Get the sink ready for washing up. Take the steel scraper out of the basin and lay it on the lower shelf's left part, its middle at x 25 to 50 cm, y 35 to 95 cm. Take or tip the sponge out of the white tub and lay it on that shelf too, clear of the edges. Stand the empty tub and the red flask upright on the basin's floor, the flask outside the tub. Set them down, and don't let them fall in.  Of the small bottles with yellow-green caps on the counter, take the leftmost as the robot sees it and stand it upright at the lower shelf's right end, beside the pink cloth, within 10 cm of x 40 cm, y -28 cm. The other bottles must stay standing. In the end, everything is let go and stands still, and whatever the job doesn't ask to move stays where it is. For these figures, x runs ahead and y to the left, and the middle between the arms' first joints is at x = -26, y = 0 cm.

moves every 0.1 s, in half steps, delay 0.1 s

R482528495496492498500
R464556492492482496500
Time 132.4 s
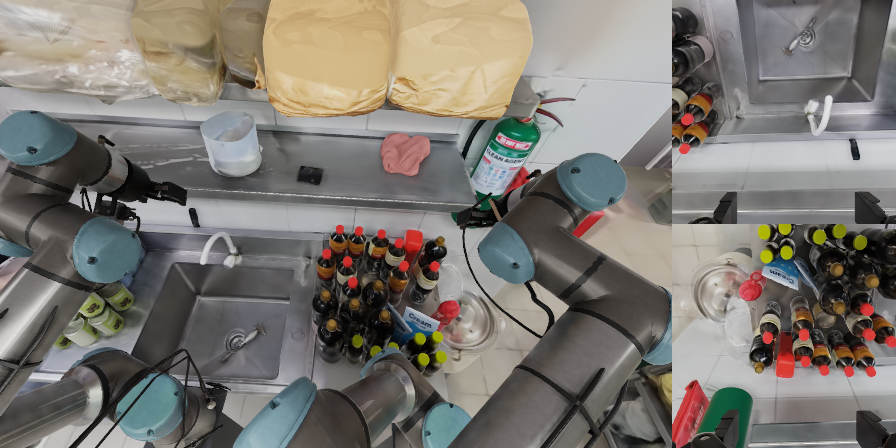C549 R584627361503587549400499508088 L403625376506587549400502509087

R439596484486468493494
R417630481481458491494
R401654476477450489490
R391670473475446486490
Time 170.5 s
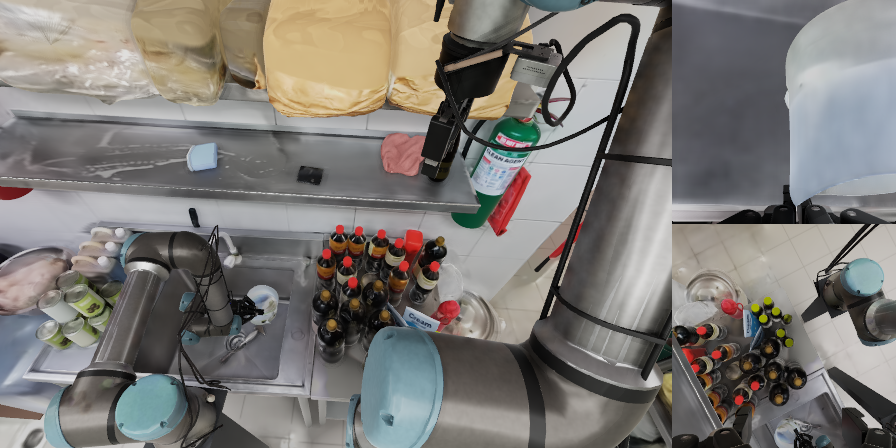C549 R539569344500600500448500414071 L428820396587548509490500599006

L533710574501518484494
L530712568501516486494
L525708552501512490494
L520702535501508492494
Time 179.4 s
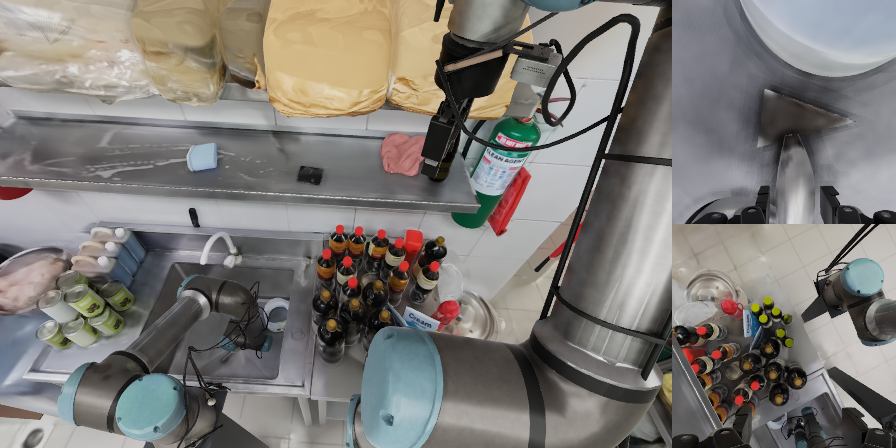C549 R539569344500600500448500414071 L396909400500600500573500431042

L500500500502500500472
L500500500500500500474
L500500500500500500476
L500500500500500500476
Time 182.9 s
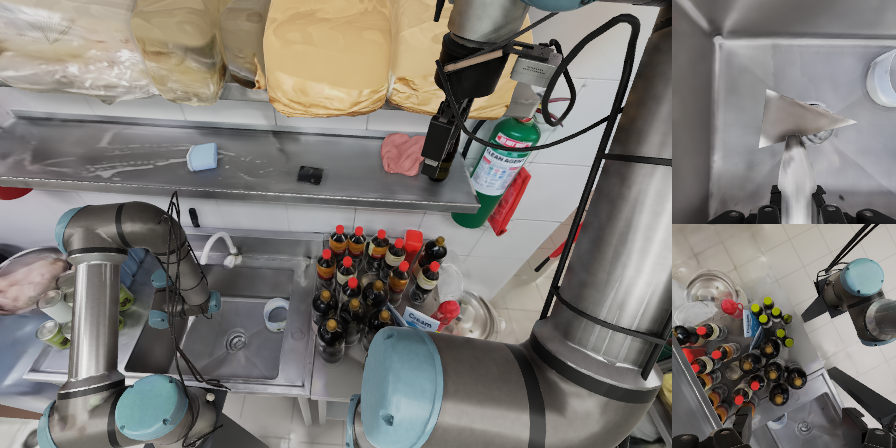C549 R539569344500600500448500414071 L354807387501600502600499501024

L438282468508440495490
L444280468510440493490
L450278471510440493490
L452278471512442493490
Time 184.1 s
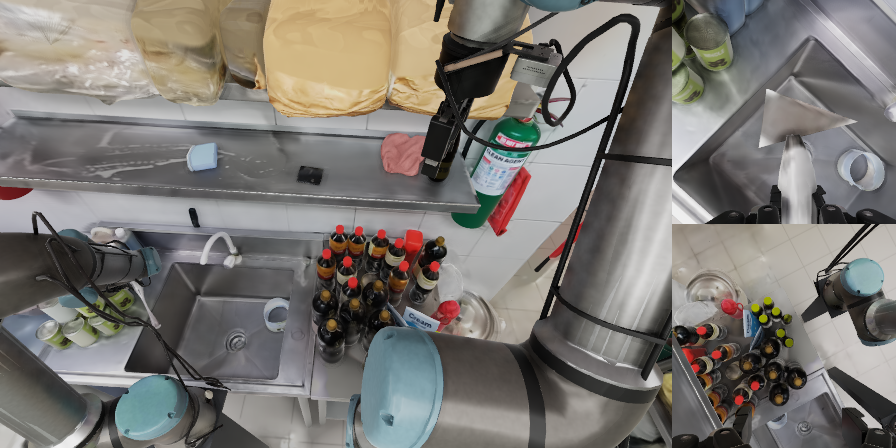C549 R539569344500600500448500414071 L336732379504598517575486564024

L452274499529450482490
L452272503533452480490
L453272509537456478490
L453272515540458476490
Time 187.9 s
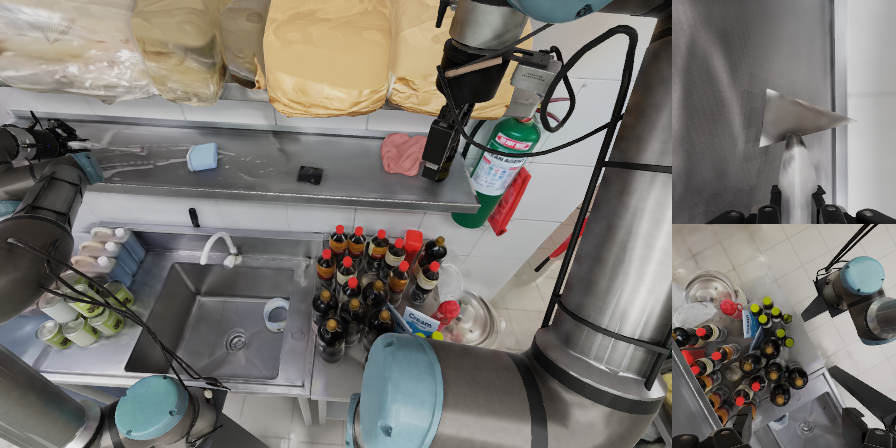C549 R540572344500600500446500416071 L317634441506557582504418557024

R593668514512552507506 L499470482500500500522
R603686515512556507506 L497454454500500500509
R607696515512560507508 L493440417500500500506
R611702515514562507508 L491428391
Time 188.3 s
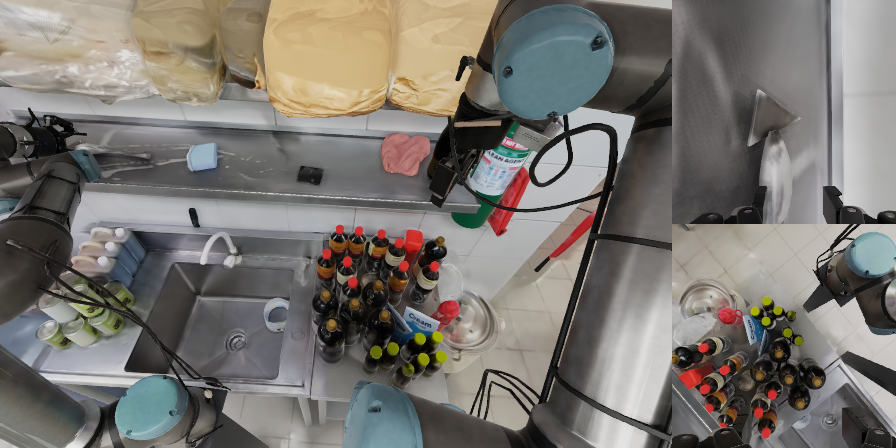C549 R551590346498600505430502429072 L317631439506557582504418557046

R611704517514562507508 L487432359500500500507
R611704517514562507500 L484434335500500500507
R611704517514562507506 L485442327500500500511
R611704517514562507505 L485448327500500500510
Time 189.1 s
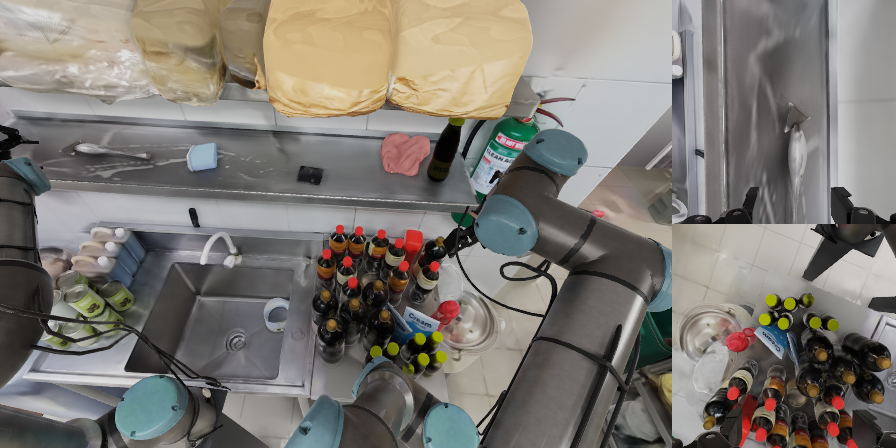C549 R576636350497599516405503470083 L313618407506557582504418557057

R591712526516558503500 L498492472
R586712527516558503500 L499496486
R580714531516558501500 L501496492
R574716533514556501500 L500498496
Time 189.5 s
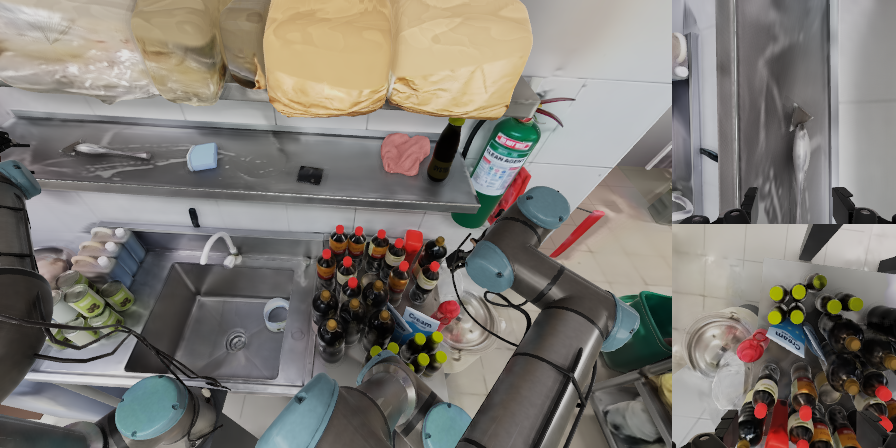C549 R588664354501597523400502497088 L313617401506557582504418557059

R568718534514556499500
R562718536514556499500
R558720536514554497500
R556720536514552497500
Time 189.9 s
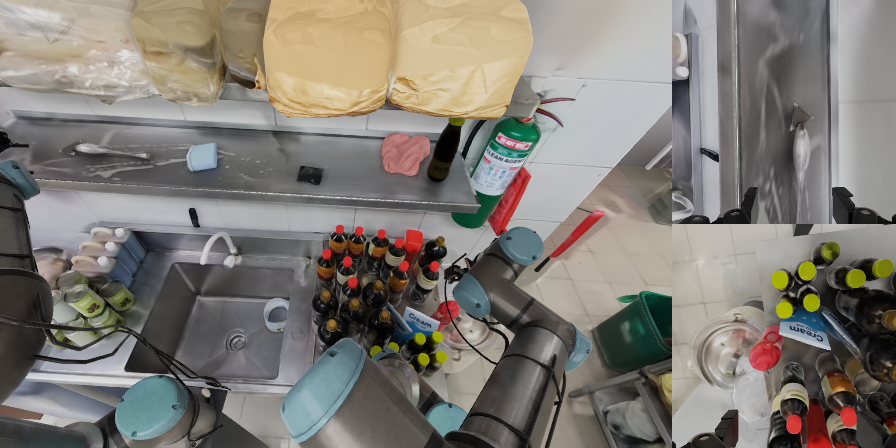C549 R597690359507596528402501520088 L313617401506557582504418557059

R552716537514548497500
R548712537512542497500
R542700537510534499500
R538690534508526499500
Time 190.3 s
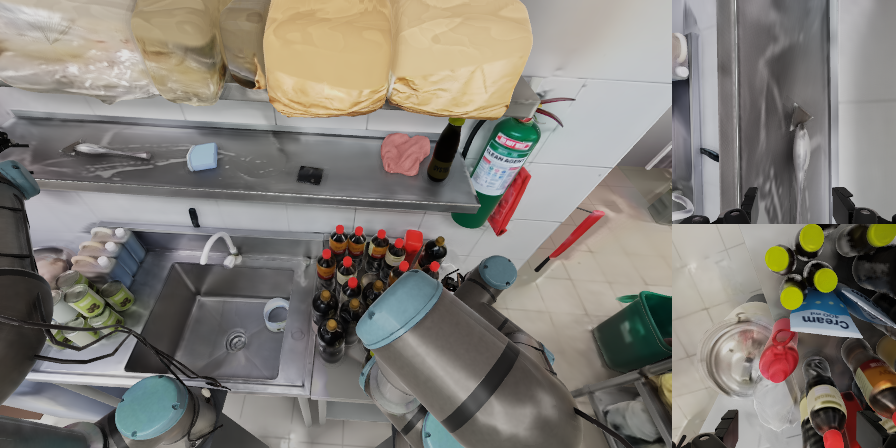C549 R605716364514594531408501540088 L313617401506557582504418557059

R532680534506518498500
R530672534504512498500
R524648530502506500500
R520624525
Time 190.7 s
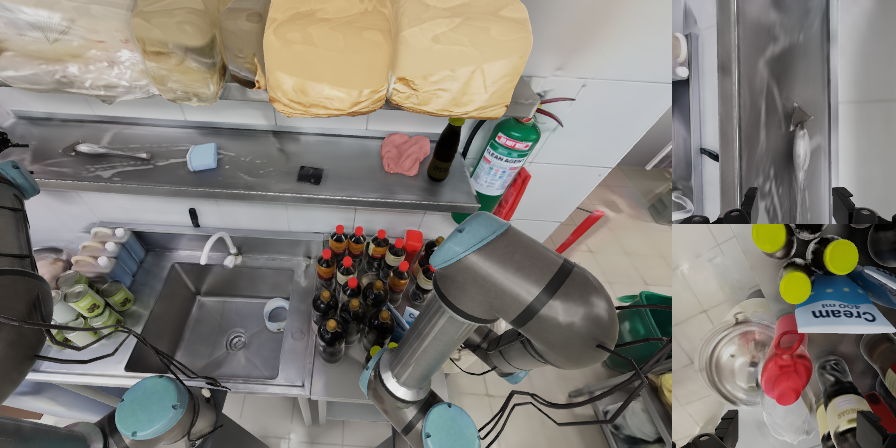C549 R609736368518593532412500547088 L313617401506557582504418557059

R515586517
R509554511
R504530506
R502514504
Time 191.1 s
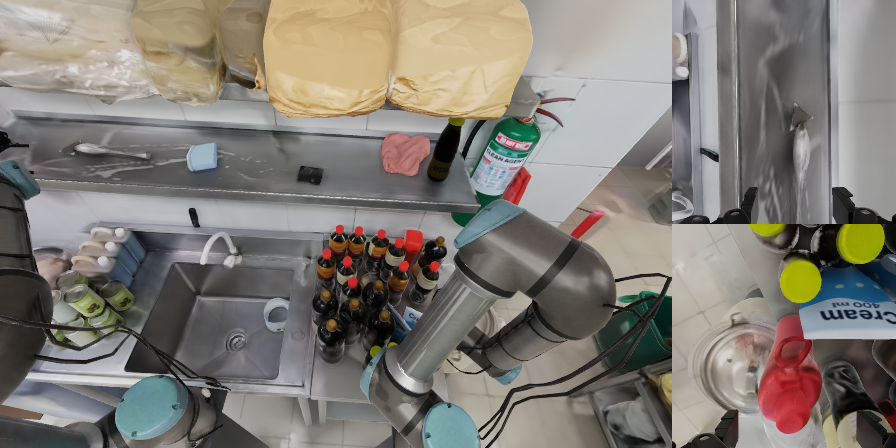C549 R611750370518593532413500548088 L313617401506557582504418557059

R502506502
hold
hold
hold
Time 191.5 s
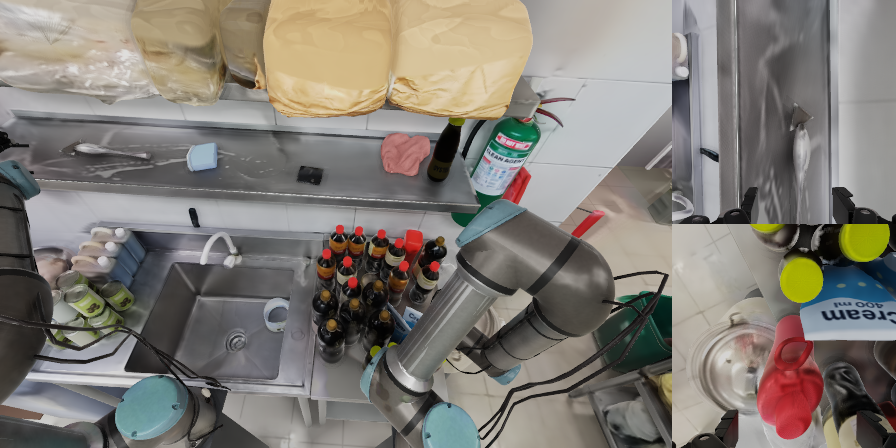C549 R611751371518593533413500548088 L313617401506557582504418557059

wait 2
R504516506
R509534513
R513548519
R515558521
R515560521
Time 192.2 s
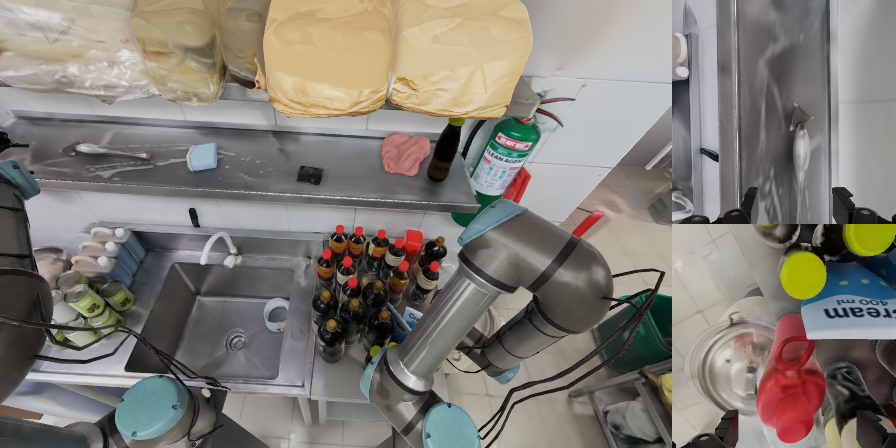C549 R612754372518593533413500548088 L313617401506557582504418557059

R513560521
R511558519
R511556519
R509554519
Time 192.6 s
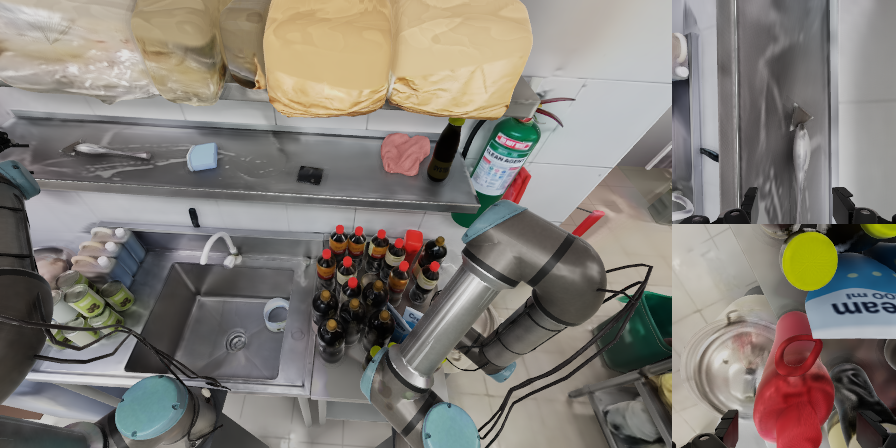C549 R614761375518593533413500548088 L313617401506557582504418557059

R509552519
R505540512
R503528508
R502516504500500500460
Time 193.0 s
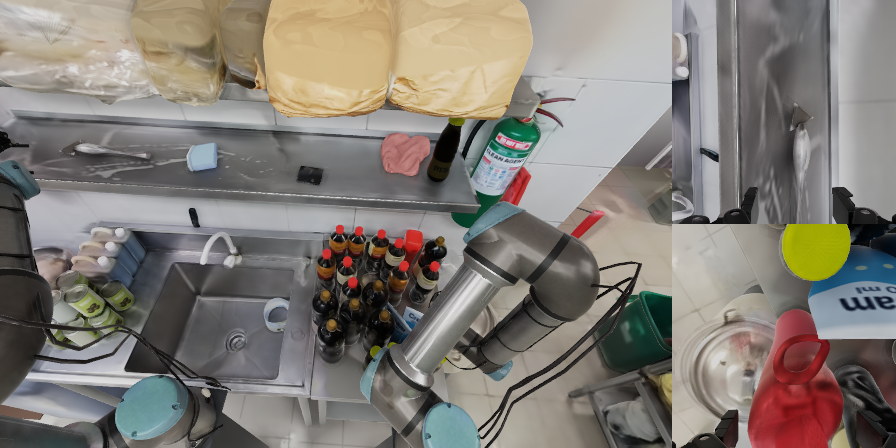C549 R615767377518593533413500548088 L313617401506557582504418557059

R500510502500500500460
R500506502500500500460
hold
R500502500500502500460
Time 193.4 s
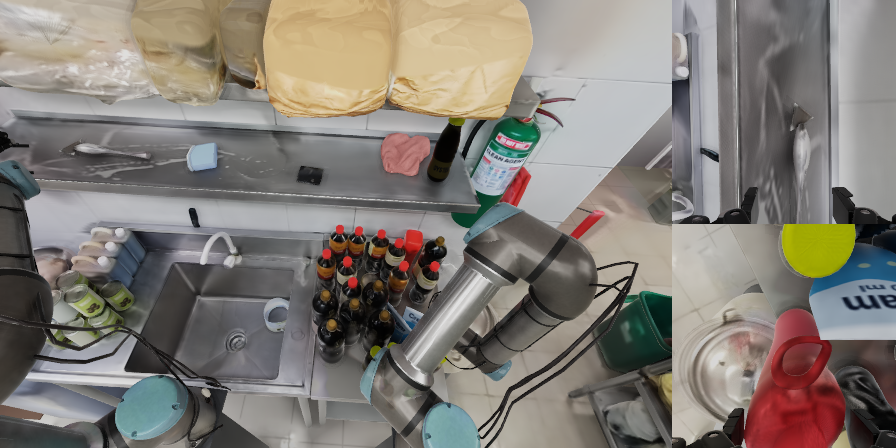C549 R615768377518593533412500548081 L313617401506557582504418557059

R498502498498502500460
R498502496498502500460
R498502496
R498502496
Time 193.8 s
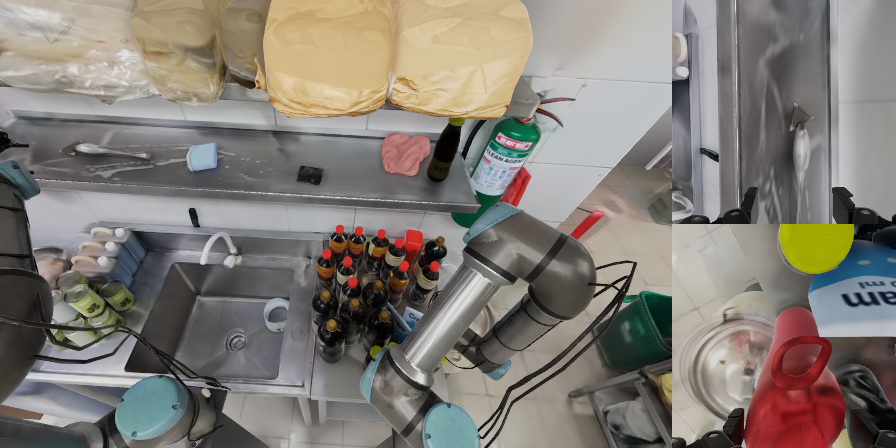C549 R615768378518593533413500549081 L313617401506557582504418557059

R498502496
R498502496
R498502496
R498502496
R498502494
R500502494
R500502494
R500502496
R500502496
R498502496
R498502494
R498502494
R498502494
R498502494
R500502496
R512488501
R524474507
R524434505
R524394505
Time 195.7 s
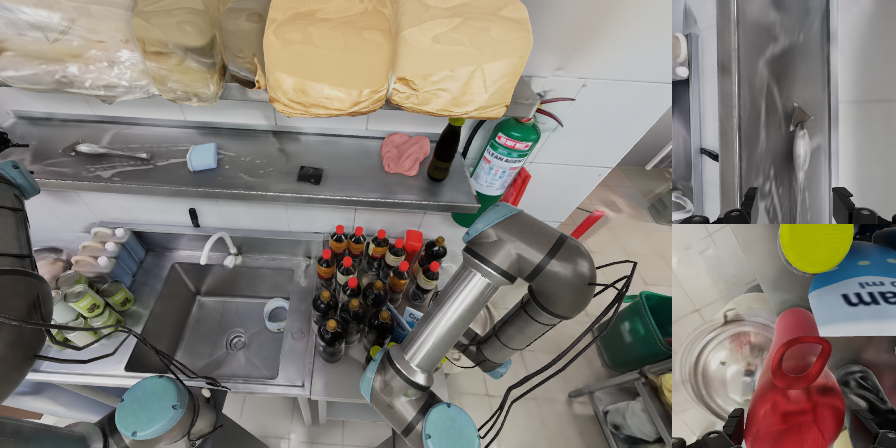C549 R616768378518593532413500549081 L313617401506557582504418557059

R516340503
R506302496
R499272492
R493254486
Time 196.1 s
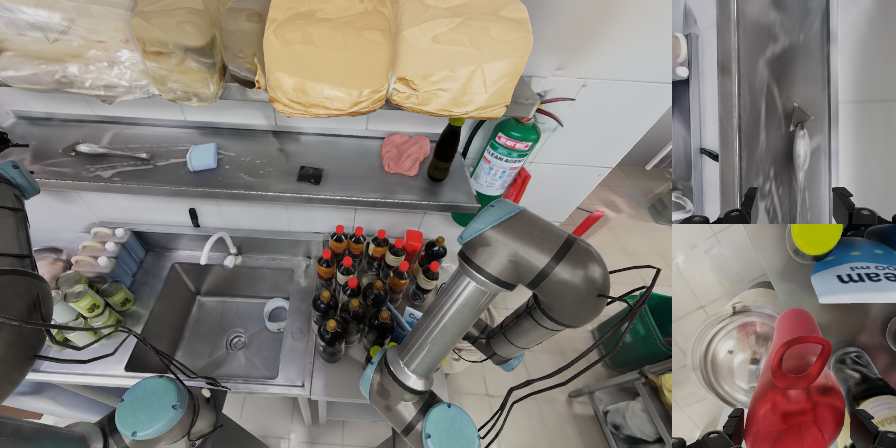C549 R618751379518593532413500549081 L313617401506557582504418557059

R477246481
R461242476
R430252470500502500490
R398262464500504500490
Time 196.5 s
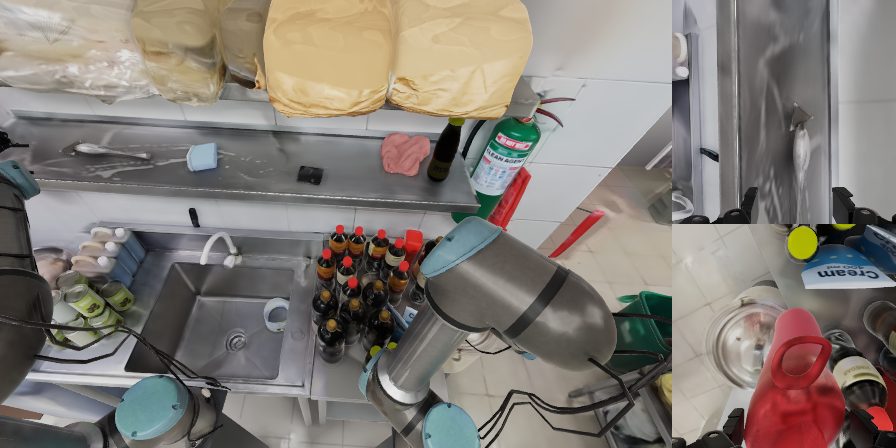C549 R617722377518593532413500549081 L313617401506557582504418557059

R360286457500508500490
R333304453502510500490
R306334456502512500490
R286358459502514500490
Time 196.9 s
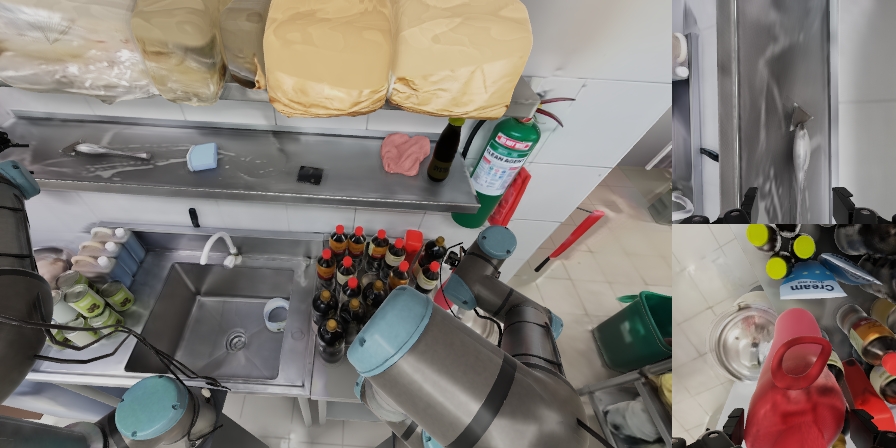C549 R602696373519593531414500552081 L313617401506557582504418557059

R270392467500516500490
R257420475500518498490
R248448484500520498490
R244468490500520498490
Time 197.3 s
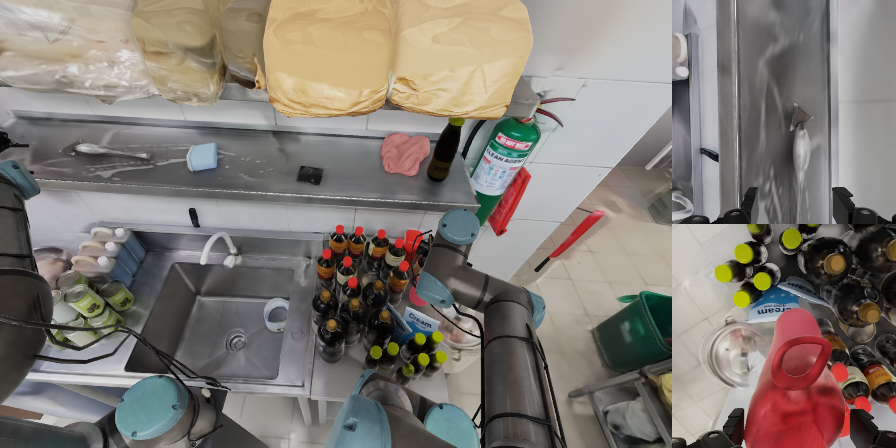C549 R575682370521593530418500557081 L313617401506557582504418557059

R242480496502522498490
R240490498502522500490
R238494500502522500490
R237496502502522500490
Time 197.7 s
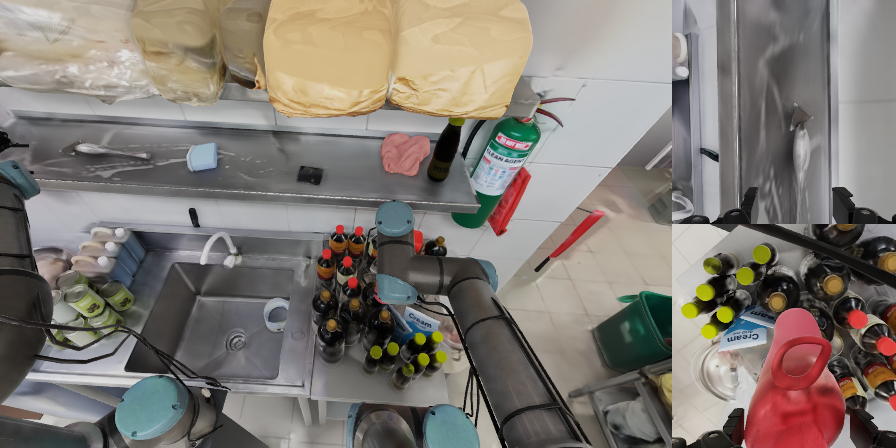C549 R544679370524593528423500564081 L313617401506557582504418557059

R235498501500522500490
R235498501500522498490
R235500501500522498490
R235500501500522498490
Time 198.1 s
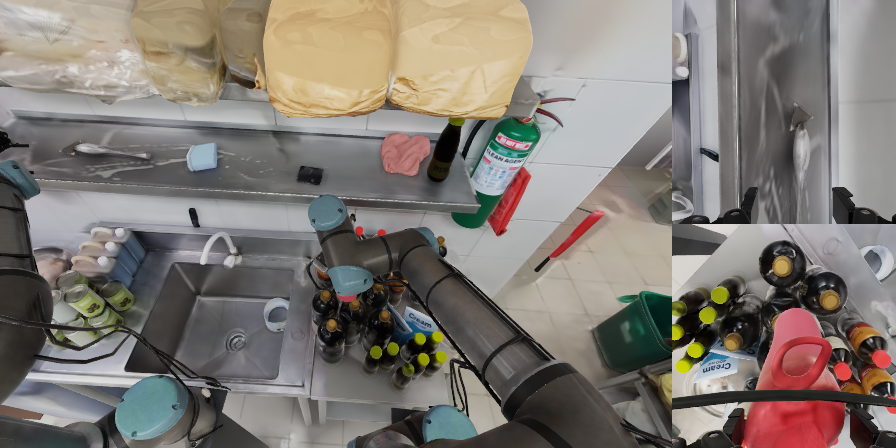C549 R513679371526593526429500571081 L313617401506557582504418557059

R237502502502522498490
R237504502502522500490
R241520502502522500490
R243538502500524500490
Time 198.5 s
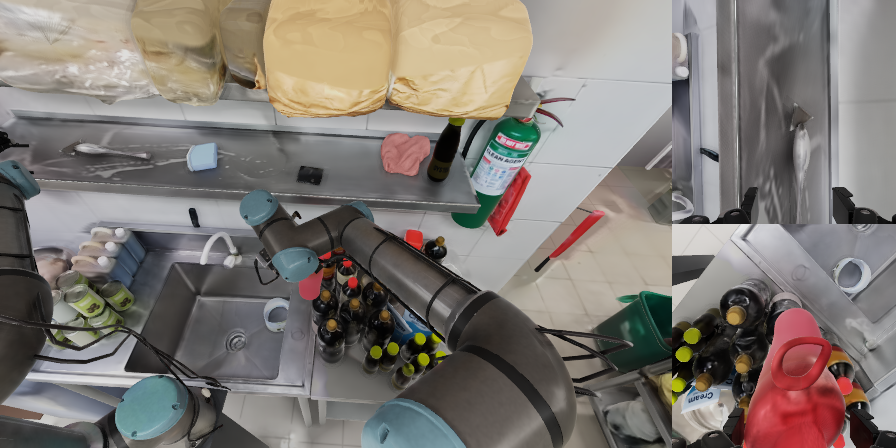C549 R485679372529593524435500576081 L313617401506557582504418557059

R257574501500524500490
R271606502500522500490
R304650500500522500490
R334684500500520500490
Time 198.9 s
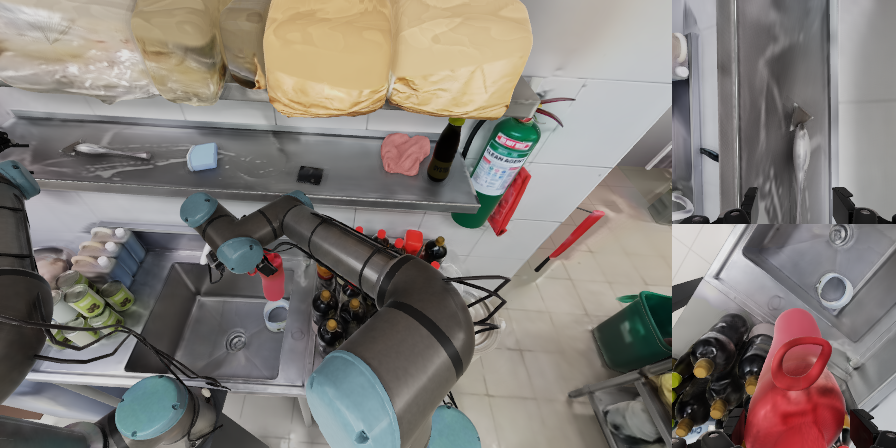C549 R452687373531593521444500583081 L313617401506557582504418557059

R374714500500518500490
R406732500500514500490
R432744500500512500490
R450752499500512500490
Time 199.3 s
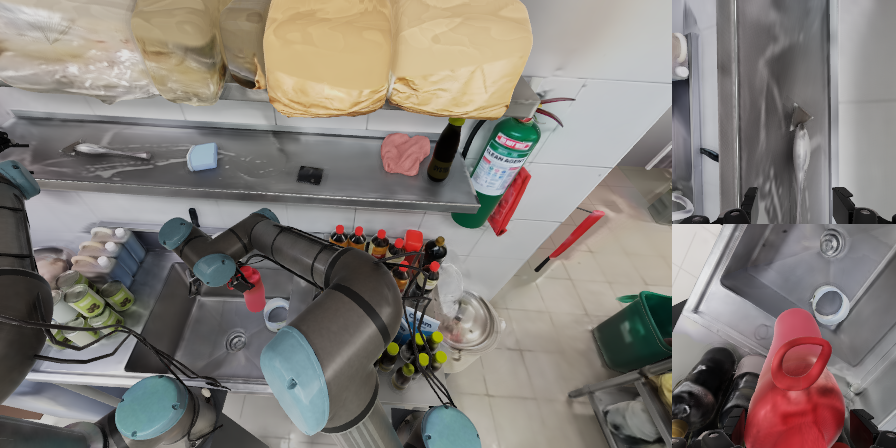C549 R434711373533593518450500587081 L313617401506557582504418557059

R462754500500510500490
R468758498500510500490
R474760498500510500490
R476760498500508500490
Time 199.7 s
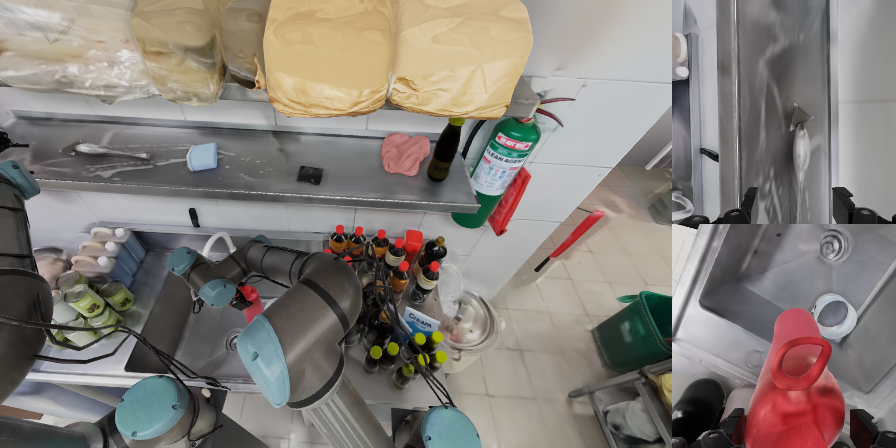C549 R429742373533593517454500589081 L313617401506557582504418557059

R480760499500508500490
R486760499
R490760499
R494760500
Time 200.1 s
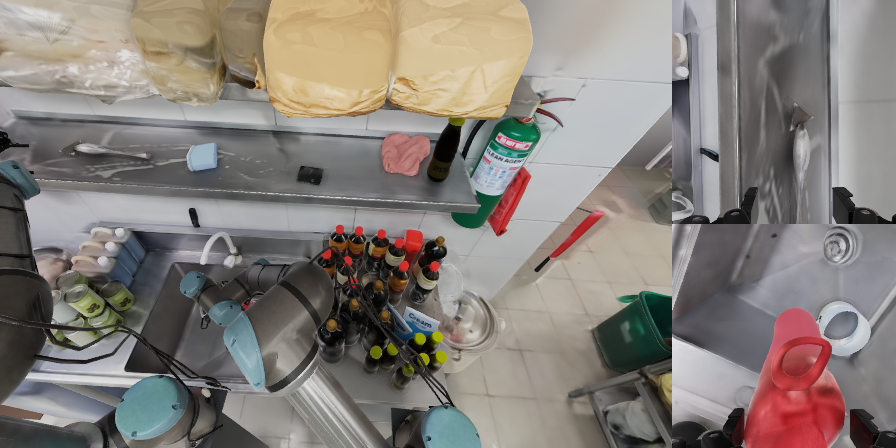C549 R426773373534593516457500590081 L313617401506557582504418557059

R498760498
R500760498
R502760498
R502760498
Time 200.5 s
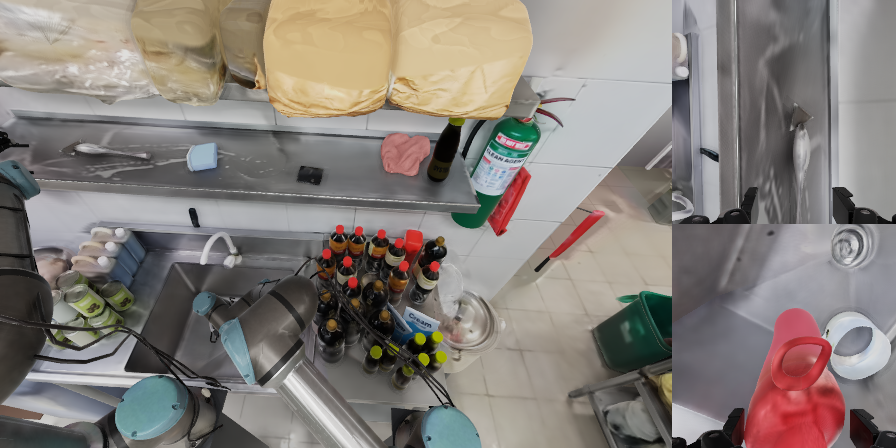C549 R425801373534593516458500591081 L313617401506557582504418557059

R502754498
R502750498
R502722498
R502694498
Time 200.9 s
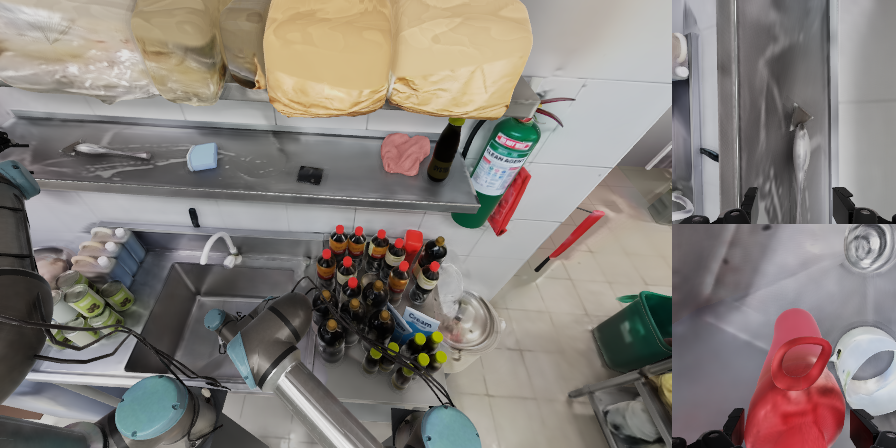C549 R425832373534593516458500591081 L313617401506557582504418557059

R502650498
R502614498
R502586498
R500566500
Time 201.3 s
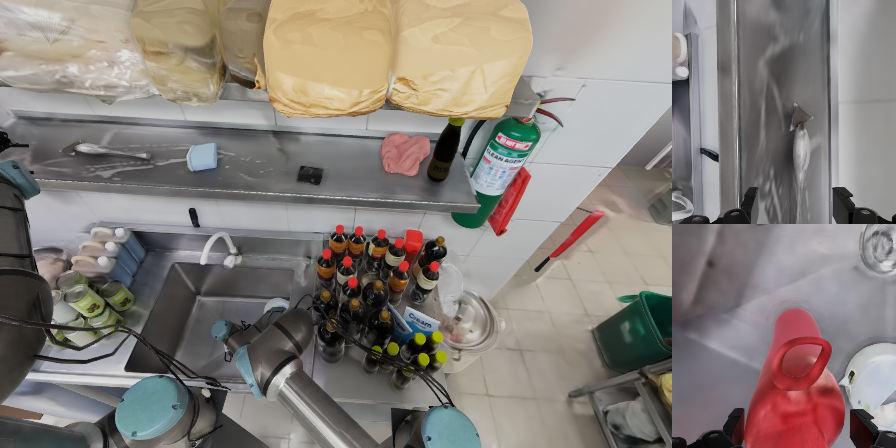C549 R426856373534593516458500591081 L313617401506557582504418557059

R500544500
R500526500
R500514500
R500504500
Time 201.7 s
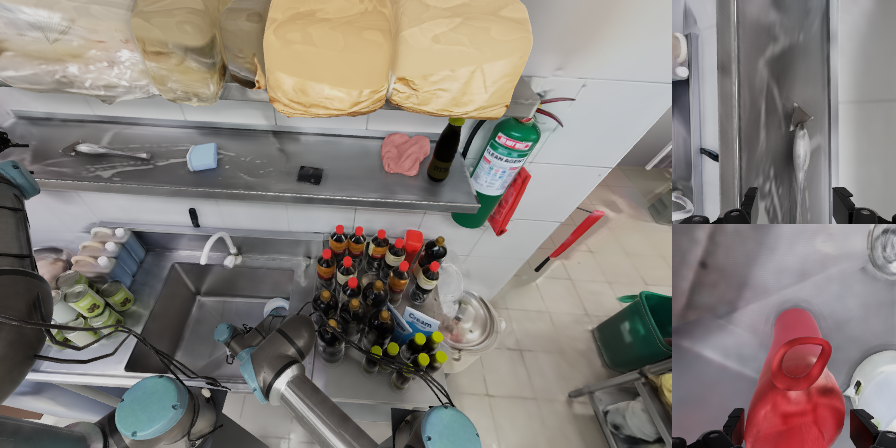C549 R426862373534593516458500591081 L313617401506557582504418557059

R500500502
R500500500
hold
R502500500500500500514
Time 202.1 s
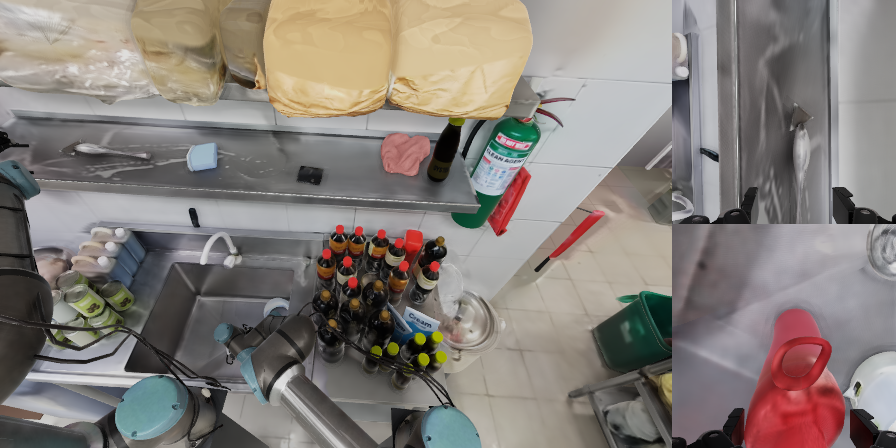C549 R426863373534593516458500591081 L313617401506557582504418557059

R502500500500500500508
R502500500500500500508
R502500500500500500508
R502500500500500500508
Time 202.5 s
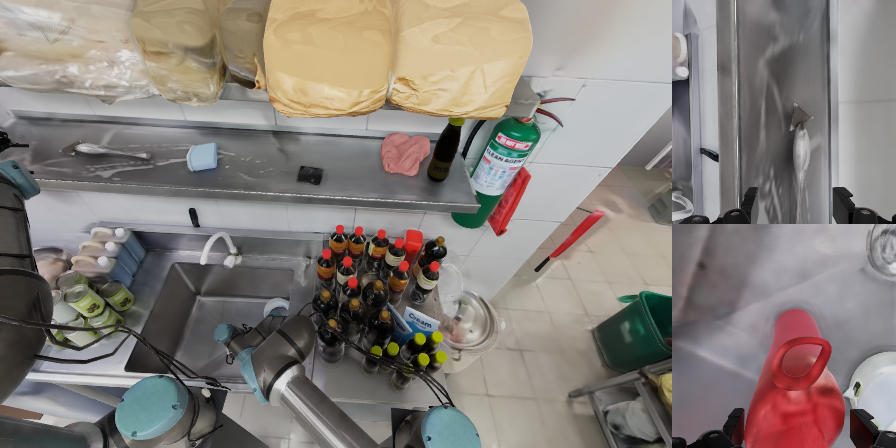C549 R426863373534593516458500591084 L313617401506557582504418557059

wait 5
R498496502
R498496502
R492482499
R488470497
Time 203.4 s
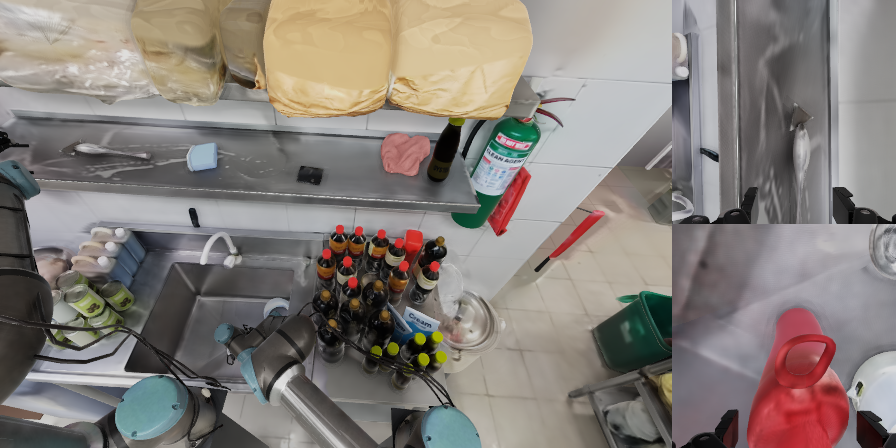C549 R426863373534593516458500591088 L313617401506557582504418557059

R482458493
R479448491
R471426484
R465408482
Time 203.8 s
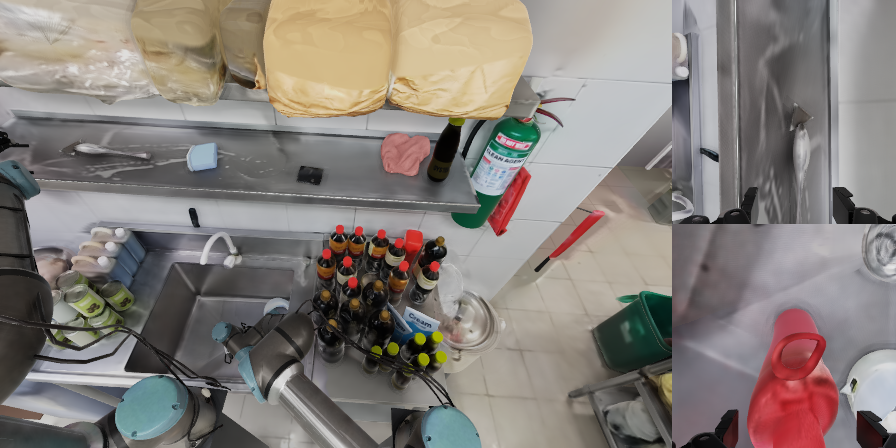C549 R424858373534593516458500591088 L313617401506557582504418557059

R455384477
R450368473
R448360471
R448358471
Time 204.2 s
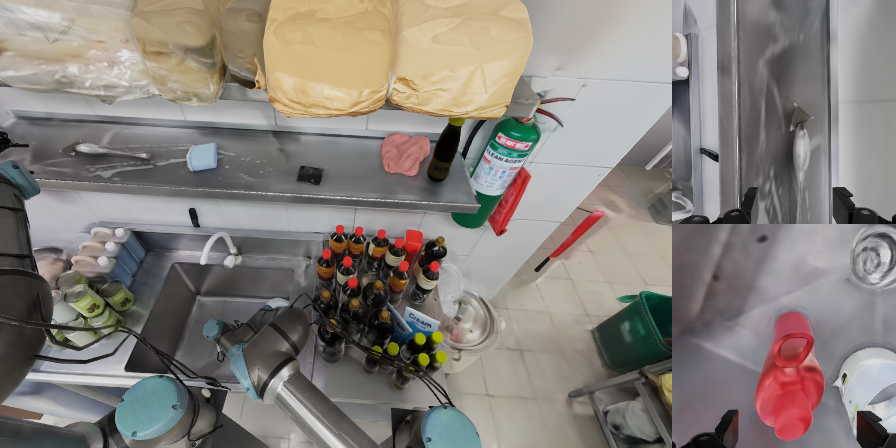C549 R419846371534593516458500591088 L313617401506557582504418557059

R454376473
R461394478
R473428484
R483456489
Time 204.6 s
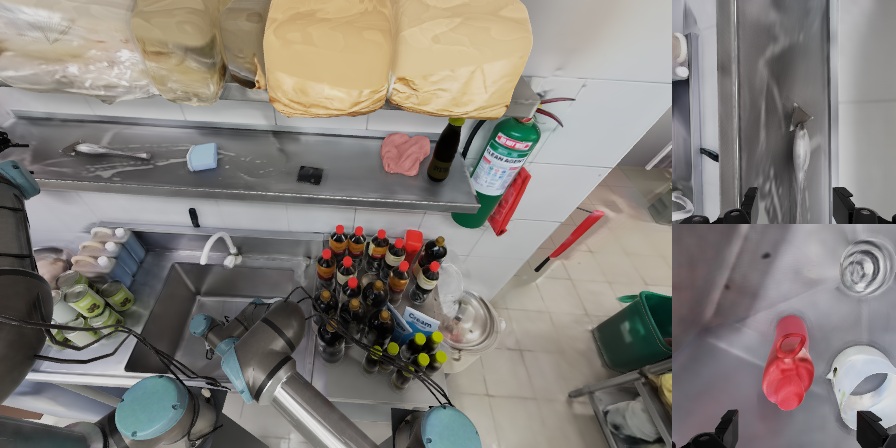C549 R414831368534593516458500591088 L313617401506557582504418557059

R491476491
R494490494
R496496494
R498500496
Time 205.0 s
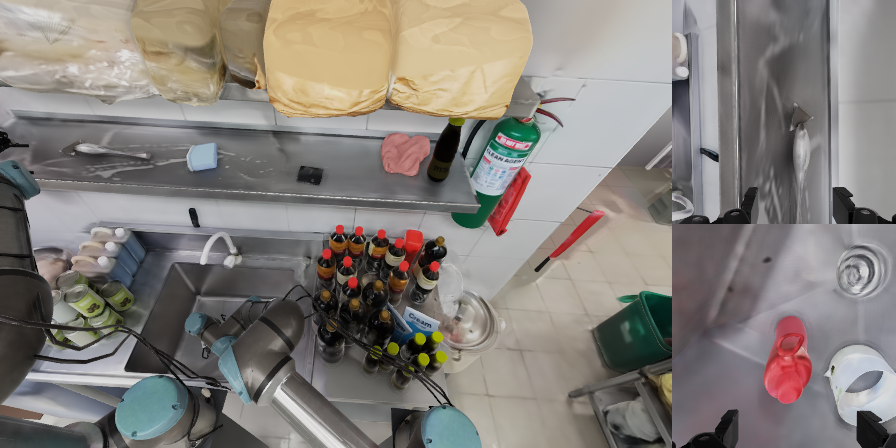C549 R412826367534593516458500591088 L313617401506557582504418557059

hold
hold
hold
hold
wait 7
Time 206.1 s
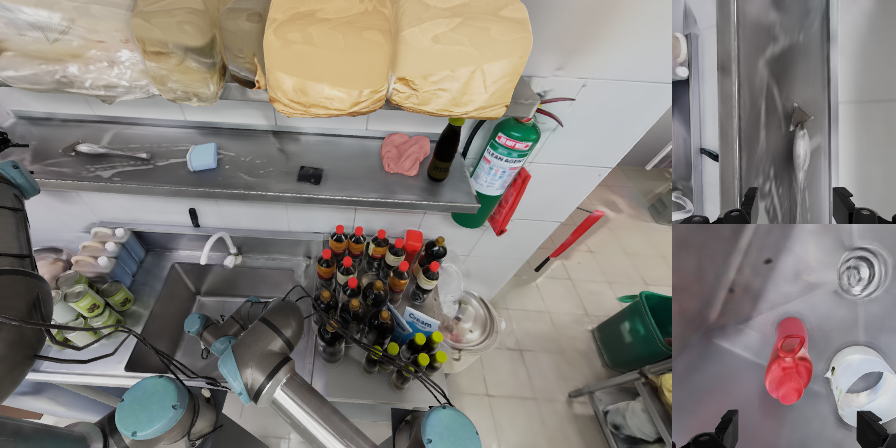C549 R412826367534593516458500591088 L313617401506557582504418557059

hold
hold
hold
hold
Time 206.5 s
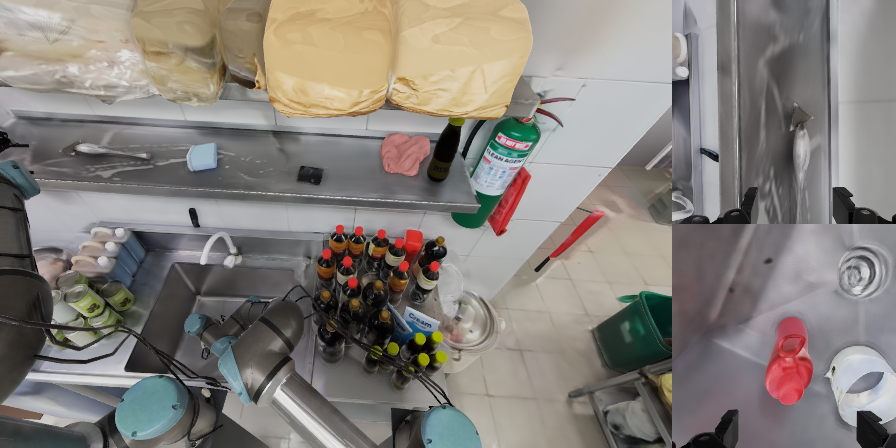C549 R412826367534593516458500591088 L313617401506557582504418557059

done
